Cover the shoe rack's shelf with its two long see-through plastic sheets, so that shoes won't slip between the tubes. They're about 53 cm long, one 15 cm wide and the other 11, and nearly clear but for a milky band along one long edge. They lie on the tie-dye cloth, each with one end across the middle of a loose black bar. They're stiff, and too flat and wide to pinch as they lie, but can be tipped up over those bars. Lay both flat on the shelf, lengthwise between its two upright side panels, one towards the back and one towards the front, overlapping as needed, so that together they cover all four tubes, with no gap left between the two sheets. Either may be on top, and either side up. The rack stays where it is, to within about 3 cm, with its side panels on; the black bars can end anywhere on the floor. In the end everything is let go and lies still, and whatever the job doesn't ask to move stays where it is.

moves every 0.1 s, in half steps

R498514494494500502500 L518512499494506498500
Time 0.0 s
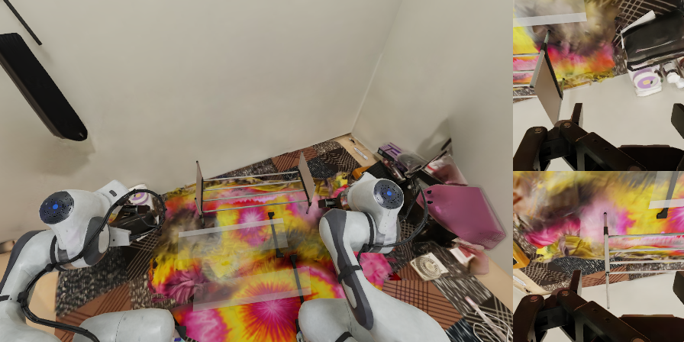C548 R573684373498587549400501494088e567640222 L391681362495586550400499493089e415641212

R495530486488498501500 L534524498488512493500
R494550476482498503489 L558540496481522491494
R490562471478498503489 L578548495475530486494
R491554477480498503490 L568540498477526486494
R490556475478498505492 L568540498477528484495
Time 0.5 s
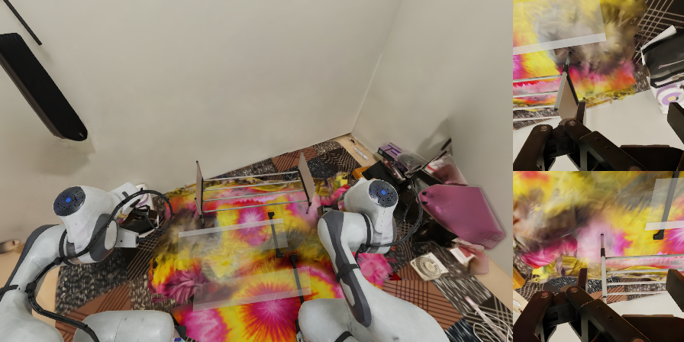C548 R572693368497592539400500493078e567639223 L401689361505591540400503504082e410638215

R490558473476498504493 L570540499475528484495
R489554477480498505492 L564534498475526486500
R488558475478496507492 L568536498473528486500
R486562473476496506492 L574538499473530484500
R486554475478496507493 L566532500475528486500
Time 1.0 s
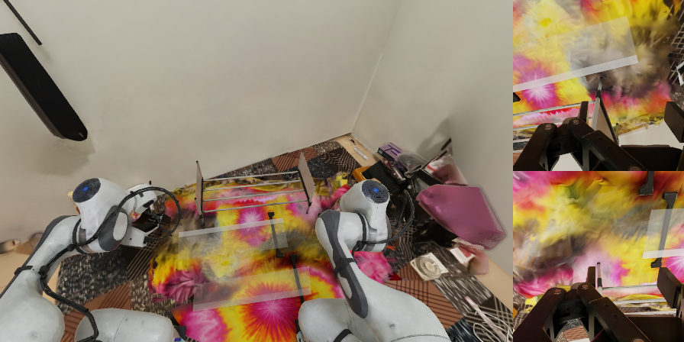C548 R571702363496596527400498493063e567637226 L412697359516595527402512517078e403633221

R484558475477496509492 L570534501473528486492
R482560473475496508493 L574536501471530484492
R482554475477496509493 L566530500475528486493
R482558473475496508492 L568534502473528486500
R480560471475496508492 L572538501471530484500
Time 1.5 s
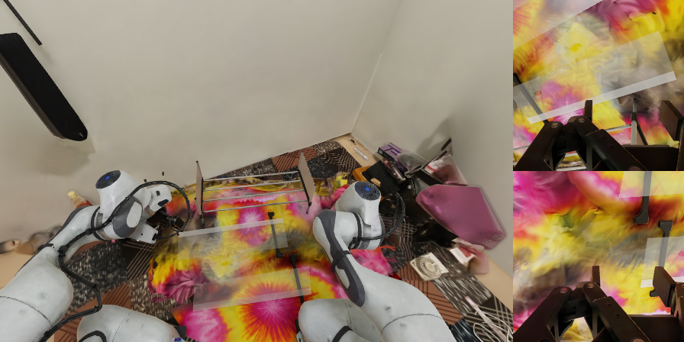C548 R570713358494599513400495492055e568632230 L425706358526596509407522531070e398625234

R482554475477496509492 L564532500475526486500
R480558475477496511492 L568536500473528486492
R480560473475496510493 L572538501473530486492
R480554475477496511493 L566532500475526486492
R480556473475496510492 L568538498473528486500
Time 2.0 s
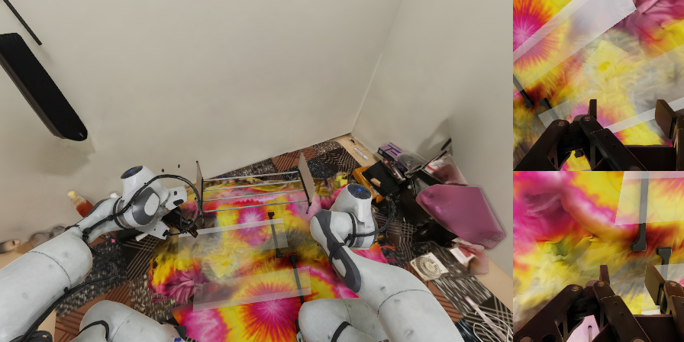C548 R569725352493600498401492492040e569626238 L439715357534593487417536542062e397618251

R478558472475496510492 L570542497473528484500
R480554475477496511493 L564538496475526486500
R478556472475496510492 L567544494473528486494
R478558472475496510493 L569546492473528486494
R479556477477496511493 L565544492475526486494
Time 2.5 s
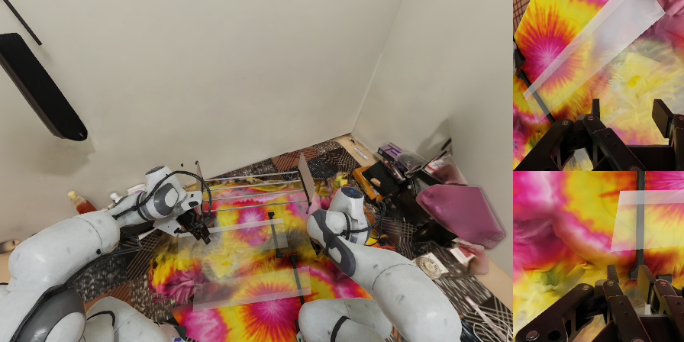C548 R567736347491598483401489492026e570621249 L451725354537587468427549548056e402614269

R479560477477496511492 L567548492473528486500
R479562477477496511492 L571550491473528486500
R481558479477498511493 L567546492475526486500
R481562479477498511492 L569550494475528486494
R481564479477498511493 L571552493473528484494
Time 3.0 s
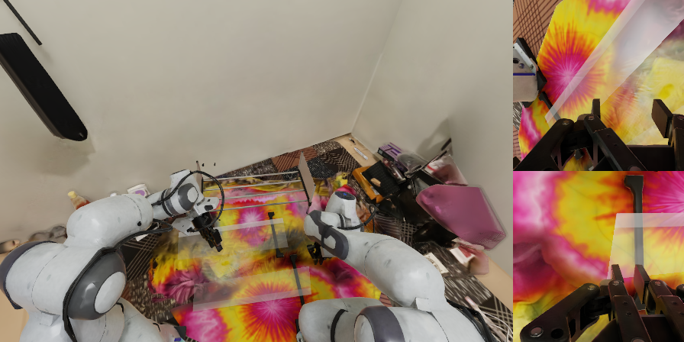C548 R565746341488594469401485492014e570616262 L463735350536578449440561551053e413615288

R481558483477498509493 L569548492475526484495
R481558483477498509492 L571552493473528486500
R483558485477498509492 L575554491473528486500
R485554489479498509492 L573550493475526486500
R487554491484498507500 L575552493475526484495
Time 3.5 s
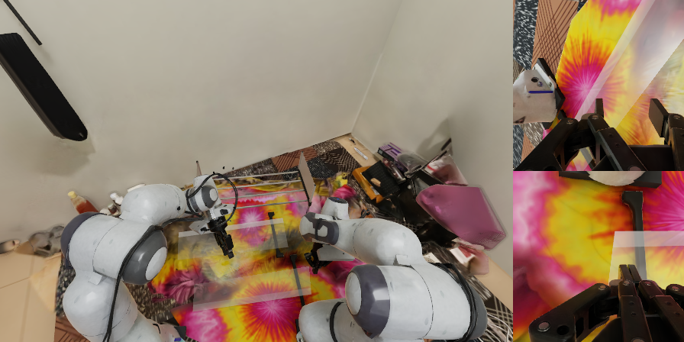C548 R563757335487589456402482493003e569613279 L475745346532566432453573549050e427621305

R487552491486500507500 L575554493473528484495
R486544493490500507500 L565546494475524484495
R486542493494500506490 L564548496477522486500
R486538495496500506498 L558546498479520487500
R486534495 L552536499483516487500
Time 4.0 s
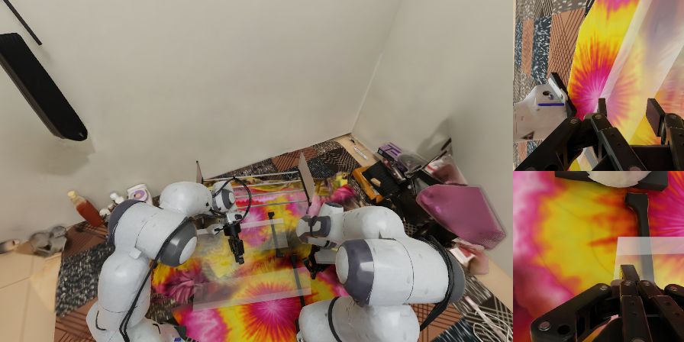C548 R562765332487586450402481494001e568614291 L486756343524555420465582545045e439632319

R486532495 L546530501485514489500
R486530493 L538524502487510489500
R488526493 L532518502489508491500
R488524493 L528512502489506491500
R488518493 L522506503491504491500
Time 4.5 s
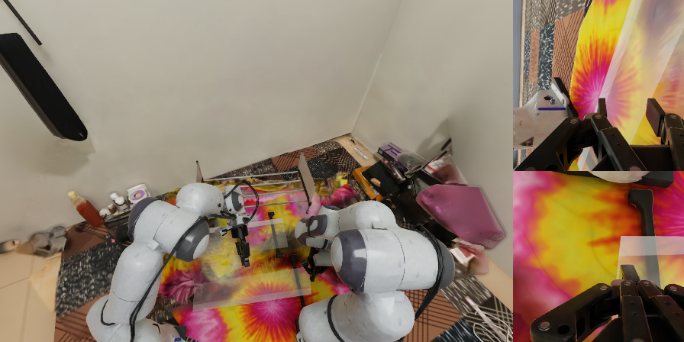C548 R562769331487585450402481494001e567614296 L491762343520549415470585543045e445640325

R489516491 L520502503493504491500
R487516491 L520502503493502491500
R487518491 L520502501493502491500
R487518491 L520504501491502491500
R489516491 L518504501493502491500
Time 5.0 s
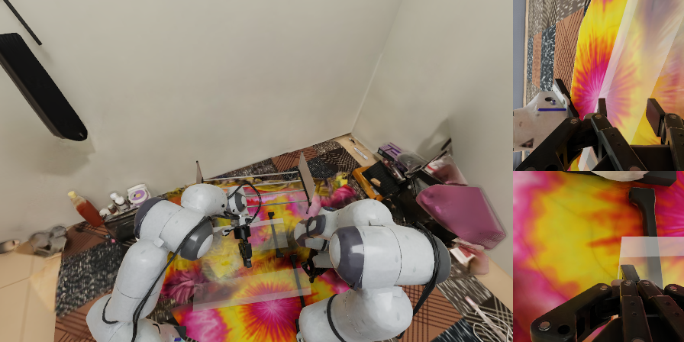C548 R562771331487585450402481494001e567615298 L493764343518548414472586542045e447643327

R488512493 L516500503492502493500
R490510495 L512496503494500494500
R488508495 L510492503494500494500
R488506497 L508490503494498494500
R488506497 L506488502494498494500
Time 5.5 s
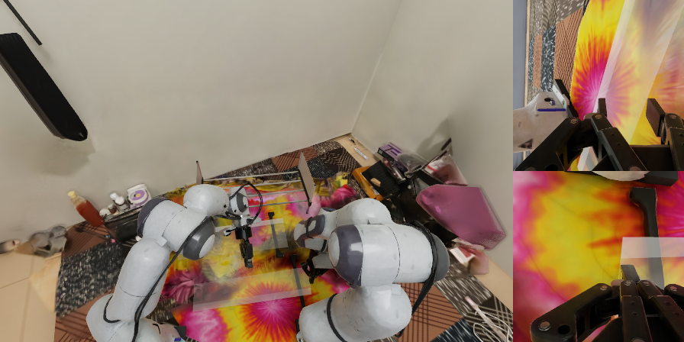C548 R562772330487585450402481494001e566615299 L494765343518547413472587541045e447645328

R490506497 L506488502494498494500
R490506497 L508488503494498494500
R490506497 L508490503494498494500
R490506497 L508490501494498494500
R490506497 L508490501494498494500
R492506495 L508490501494498494500
R494504496 L508490501496498494500
R498502498 L508490501496498494500
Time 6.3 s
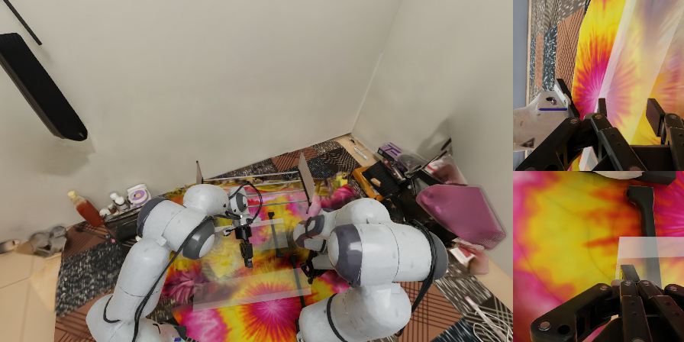C548 R560772330485585450402479494001e566615300 L494765343518546413473587541045e447645328

L506492502496500496500
L506492502
L506494502
L504494500
L504496500
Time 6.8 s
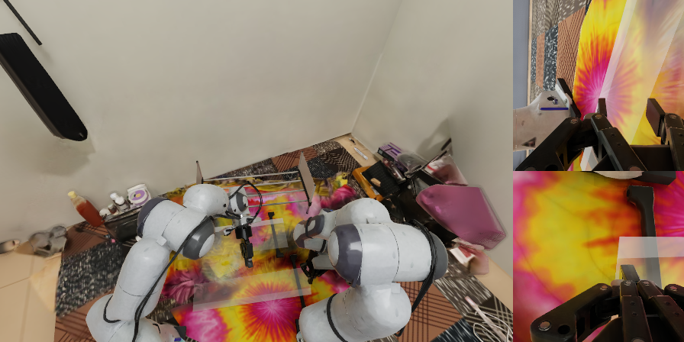C548 R560772330485585450402479494001e566615300 L494764343518546413473587540045e447645328

L502494500
L502494500
L502494502
L504494502
L504494500
L504494500
L502494500
R498504500 L502494500
R498512502 L502494502
R498520502 L502494500
R498526502 L502494500
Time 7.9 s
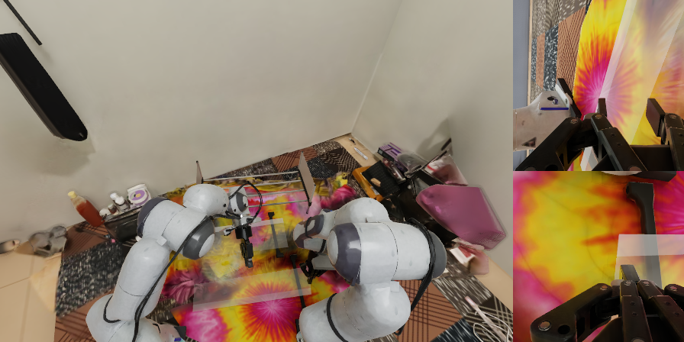C548 R560774330484586451402479494001e566615301 L495764343518546413473588540045e447645328

R500530500 L502494500
R500532500 L502494500
R500522502 L502494500
R500518502 L502496502
R500514506
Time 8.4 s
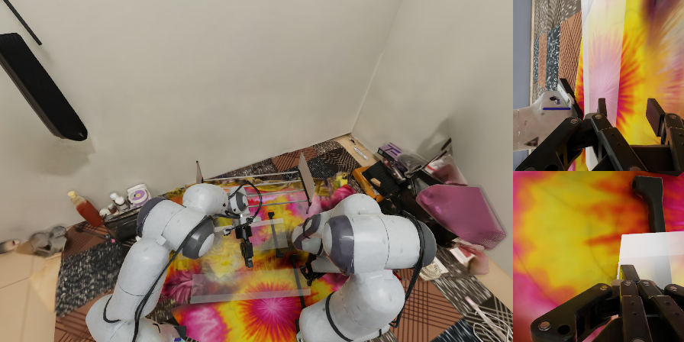C548 R560778329484586451402479494001e565617306 L495764343519545413474588540045e447645329

R497512508
R497512508e497502510
R499514508e497502510
R499516508e497502510
R499512508e497502510
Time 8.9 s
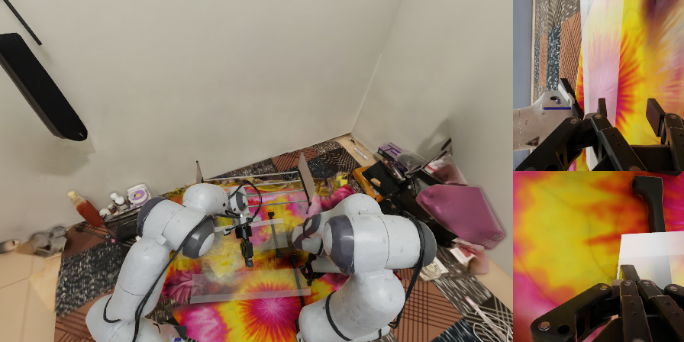C548 R560778329484586451403478494001e565617306 L495764343519544412474588539045e447645329

R500512506e495502510
R500508506e495502510
R500506506e495502510
R500504506
R500504506 L505500488
R500502506 L507498478
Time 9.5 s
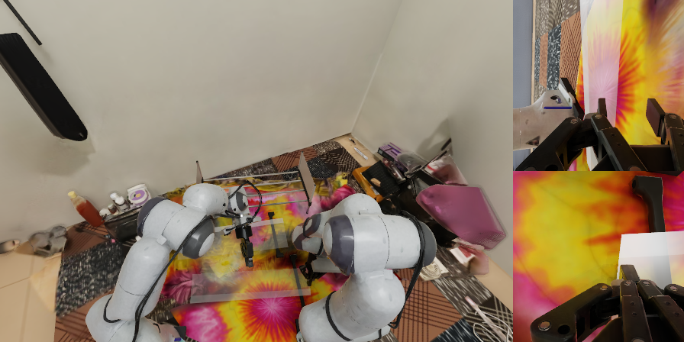C548 R560778329484586451403478494001e565617306 L495764343519544412475588539045e447646329

R500504506 L505498478
R500504506 L502502472
R500504506 L500504470
R500504506 L498506468
R500504506 L498506470
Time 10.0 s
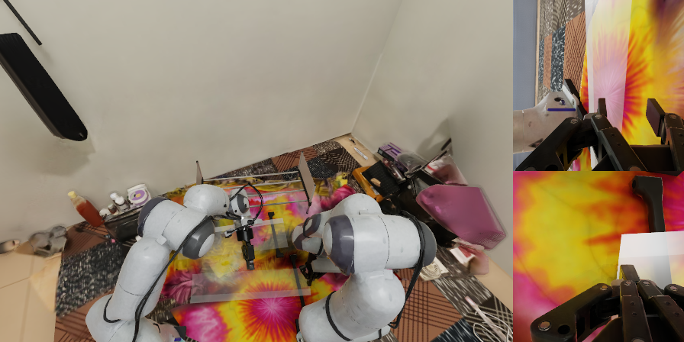C548 R560778329484586451403478494001e565617306 L496764339519542411475590537045e447646329

R500504506 L498508472506500502500
R500504506 L498508472508500503500
R500504506 L498506472508500503500
R500504506 L498504476508500503500
R500502506 L497500480508500503500
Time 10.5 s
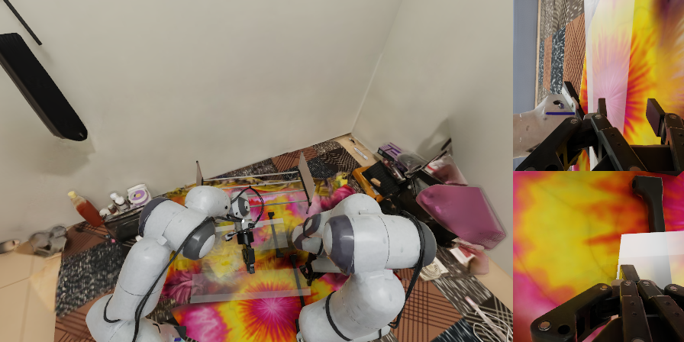C548 R560778329484586451403478494001e565617306 L497765336518542411475590537045e448646328

R500502506 L497498486508498501500
R500500506 L497496488508498501500
R500500506 L495496490508498501500
R500502506 L495496490508498503500
R500502506 L495496490508498503500
R500502506 L495496490508498503500
R500500506 L495496490508498503500
R500500506 L495496490508498503500
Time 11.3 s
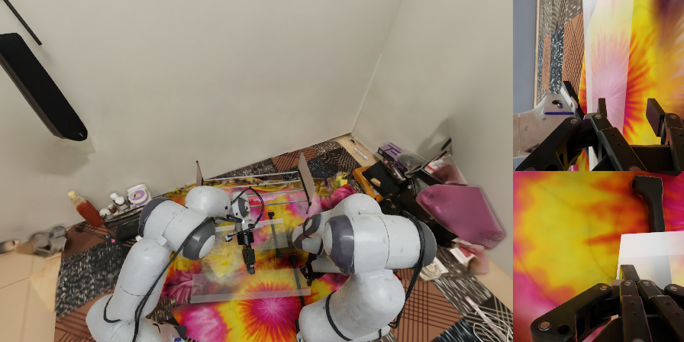C548 R560778329484586451403478494001e565617306 L497766336519543411475589538045e448645328

R500502506 L495494488506500502500
R500500506 L495492488
R500500506 L497496492
R500502506 L496500498
R500502506 L496502500
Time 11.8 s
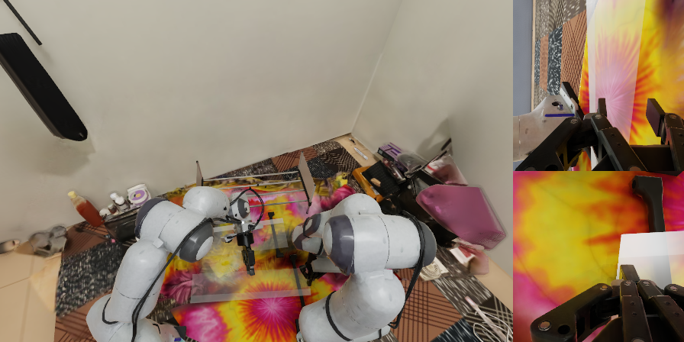C548 R560778329484586451403478494001e565617306 L497765335518544412475588539045e447643326

R500502506 L496504500
R500502506 L496504500
R500502506 L496504502
R500500506 L496504502
R500502506 L496502502
R500502506 L496502502
R500502506 L496502502
R500500506 L496502502
R500500506 L496502502
R500500506 L496502502
R500500506
R500500506
R500500506
R500502506
R500502506
R500500506
R500500506
R500500506
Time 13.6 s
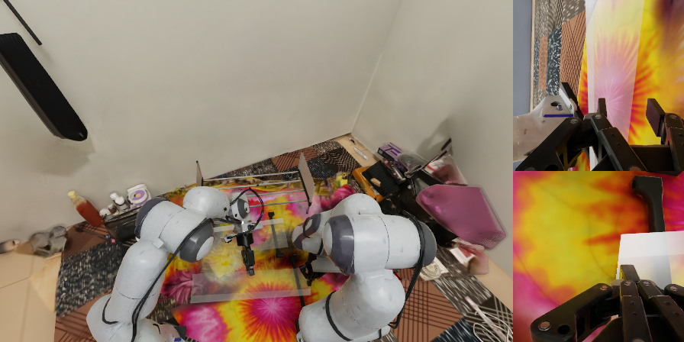C548 R560778329484586451403478494001e565617306 L496765335518545412474588540045e447643326

R500500506 L500502500500500500460
R500500506 L500502500500500500460
R500502506 L500502500500500500460
R500502506 L500502500500500500471
R500502506 L500502500500500500485
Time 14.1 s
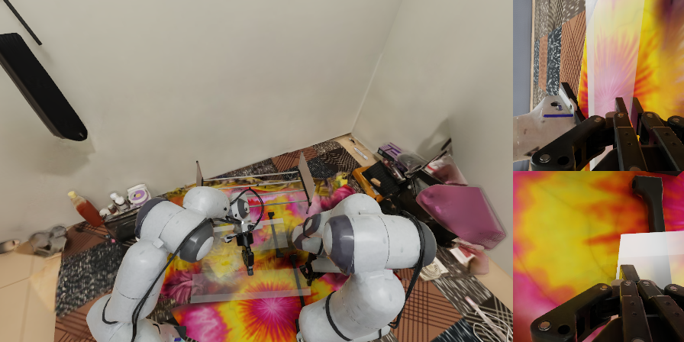C548 R560778329484586451403478494001e565617306 L496765335518545412474588540010e447643326

R500502506 L500502500500500500490
R500502506 L500502500500500500490
R500502506 L500502500500500500490
R500502506
R500504506
R500504506
R500504506
R500504506
R500504506
R500504506
R500506506
R500506506
R500506506
R500506506
R500506506
R504484506 L500498502
R508462507 L500496502
R520436507 L500484502
R532410508 L500474502
R538404508 L500466504500500500492
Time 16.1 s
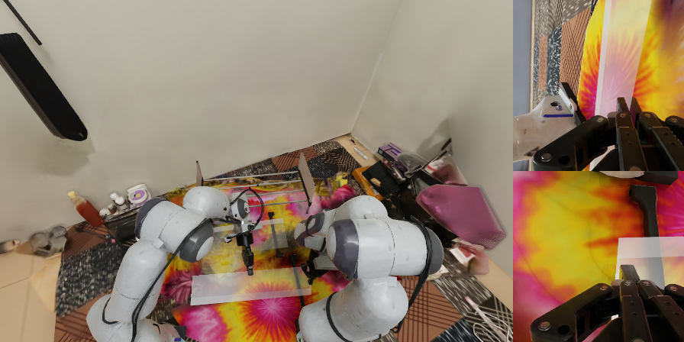C548 R561774330483584449403477494001e566616303 L496765335518545412474588540007e447643326

R561388510504500494500 L500442506502500500494
R582378509505502492500 L497420508502500502494
R595376522507502490500 L495408516510502505495
R600380537511504489500 L491406521518504507500
R587402556515504487500 L486418527526506508500
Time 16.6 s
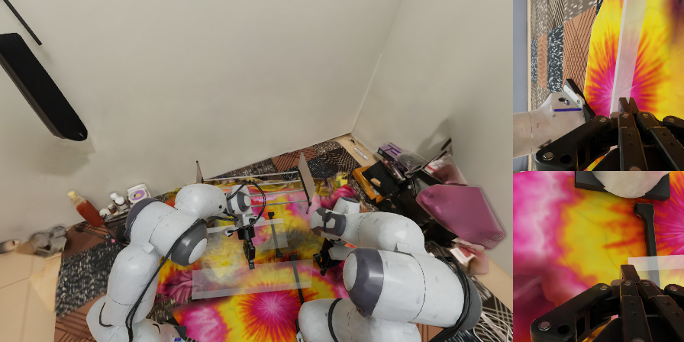C548 R572755335482586453403476494001e570613283 L498754339517550415475585545002e444636321

R574420567517502487500 L486430527532506508500
R562440560515500487500 L488448523532506508500
R556448564513500485500 L488456523534508508498
R556452570515500485500 L488460525536508508498
R556454570515500485500 L490464525536508508498
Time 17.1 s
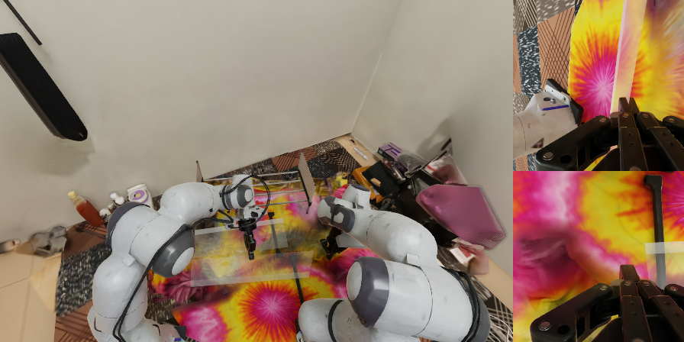C548 R578747347483591463402479494001e570613278 L497747345513566426474574562002e440629313

R557454576517500485500 L490460527536508508498
R559456580517500483500 L488458529537508510498
R557460576517500485500 L488460529536506508498
R557460578517502485500 L488458529536506508498
R559460582517502485500 L486458531538506508498
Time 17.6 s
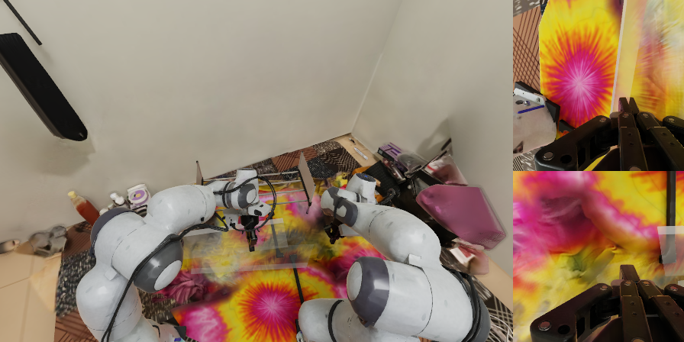C548 R583740363486596477402484493001e570613278 L497741353506584445475554580002e436623304

R557464578515502485500 L486462529534506508498
R557464582513502485500 L488460529536506508498
R557466586515502485500 L488460531536506508498
R555468582513502485500 L488462529536506508498
R553468584513502487500 L490460529536506508498
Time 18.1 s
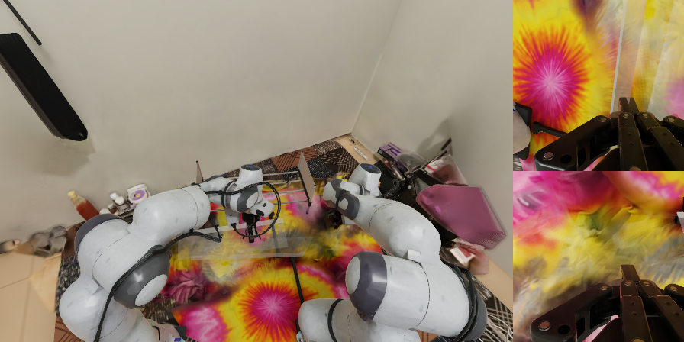C548 R589734378490599490401490492001e570613281 L497736361500594466477533592002e432619297

R552466588515502487500 L490458529538506508498
R551466583515502487500 L490460527534506508498
R548466587515502489500 L492460528536506508498
R548464589515502489500 L492460530540506509498
R543468581513502491500 L492466524536506506498
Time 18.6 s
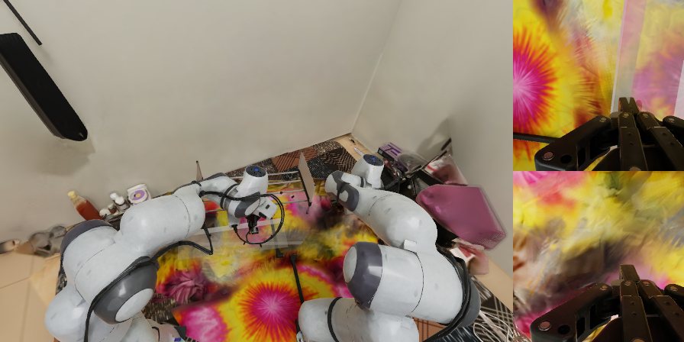C548 R595729392496600502400496493001e570613286 L497730368495599490481509598002e428617291

R537470575513502491500 L495468520540506507498
R533474570510502493500 L495470518544508509498
R527478554508502495500 L499474516550508509498
R519482539 L503478510550510509498
R514488525 L504480506552510507498
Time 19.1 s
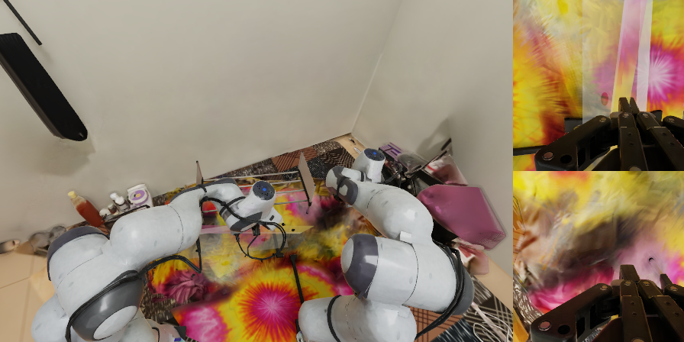C548 R598726401499600509400499494001e570614290 L498727373490598517487482597002e425615286

R513490517 L501482508552510507498
R511490515 L501482510552510507498
R511490513 L501480510552510507498
R511490513 L501478514552508507498
R511490513 L501478516554508508498
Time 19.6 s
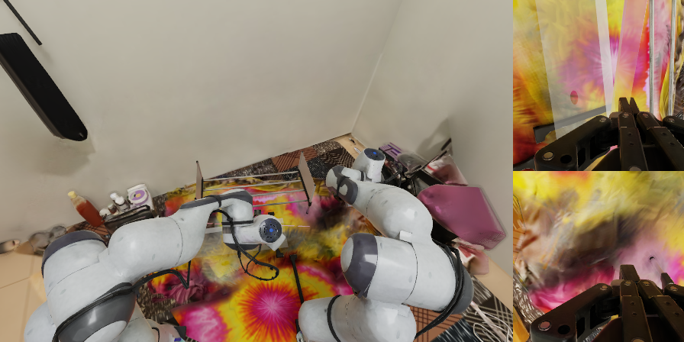C548 R599726401499600509400499494001e570614290 L501727375488584553498446584002e423614282

R509490513 L501476520554508508498
R509490513 L500476524554508508498
R509490511 L500474528553508510498
R507492509 L500474530555506510498
R507494509 L504476532555506510498
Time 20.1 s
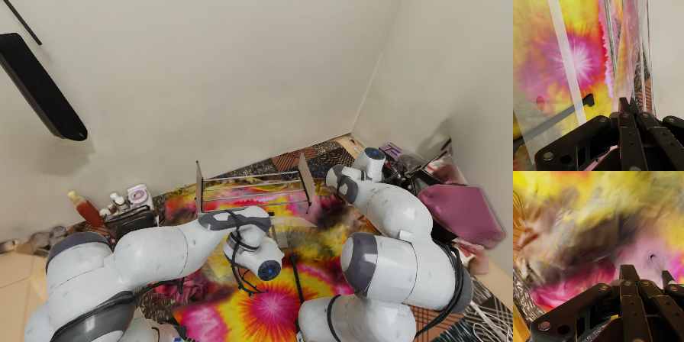C548 R599726402499600509400500494001e570614290 L502724376490561579508422562002e425615281

R508494507 L510480533553506510498
R508494507 L512484531548504507498
R508494507 L514486529542502505498
R508494507 L512486525530500502498
R508494507 L511486521520500501498
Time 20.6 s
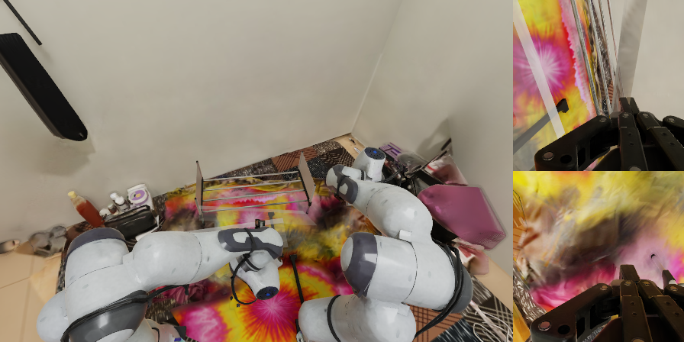C548 R599725402499600509400500494001e570614290 L503724378492541591514410542002e430616284

R506494504 L507482520514498501498
R504496502 L507478520512498499498
L507478520510498499498
L507478518510498499498
R500498496 L507480518510496499498
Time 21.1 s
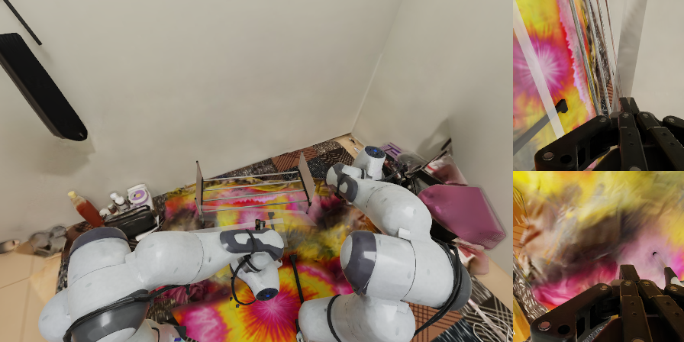C548 R600725404500600509400500494001e570614291 L503725378492540591514410541002e430616284

R500498494 L507480518510496499498
R500498496 L507480518510496499498
L507480518510496499498
L507480518510498499498
L509484515508498499498
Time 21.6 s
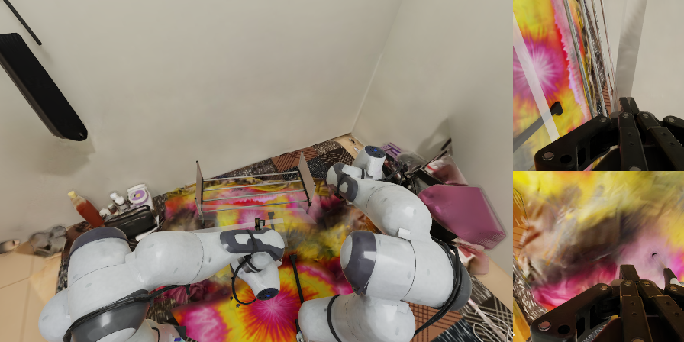C548 R600725403499600509400500494001e570614291 L503723379491538592514409539002e430616284

L509492511
L507496509
L507498509
L505498508
L507498509
L507498509
L507498509
L505498508
L505498508
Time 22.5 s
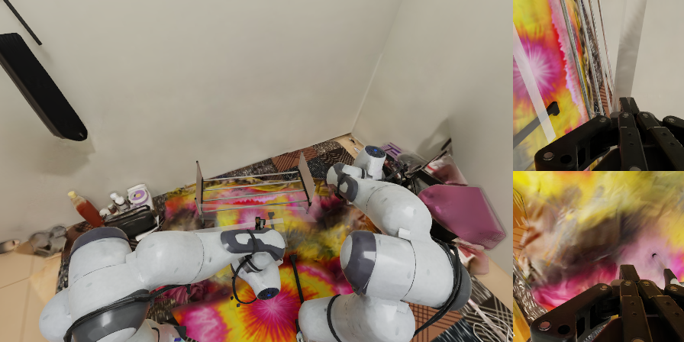C548 R600725403499600509400500494001e570614291 L503722380491537593513408538002e431616284

L506498506
L506498504
L506498504
L504498504
L503498520
L500496536
L496498564504500498498
L488502589
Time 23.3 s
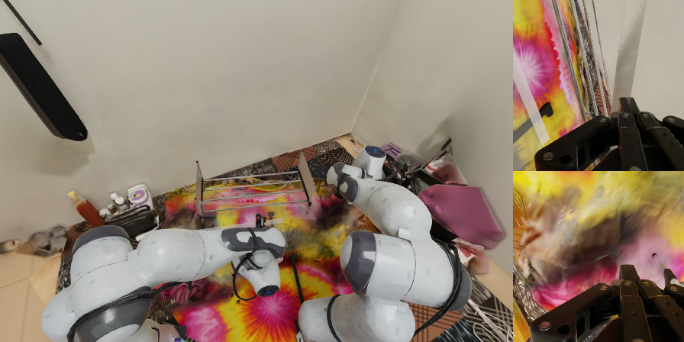C548 R600725403499600509400500494001e570614291 L504721384492534594514407535002e431616286

L489508581
L490514586496500496498
L494514590
L494512596496502496498
L491512604496500496498
